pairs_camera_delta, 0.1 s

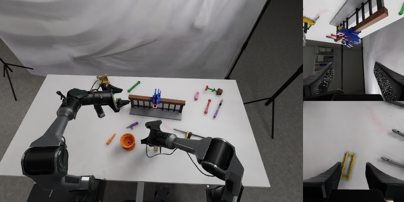R 36 210 894, 9 28 96, 99 -13 -5, 44. L -136 -22 796, 73 -7 67, -51 -71 48, 74. Camera 910, 0 -57 -82

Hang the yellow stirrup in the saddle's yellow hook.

R: position x=-7 y=+21 z=-10 rotation rx=-2.9 ry=+2.7 rz=+15.8 grip=+1 | L: position x=+0 y=+0 z=+0 rotation rx=+0.0 ry=+0.0 rz=+0.1 grip=+1
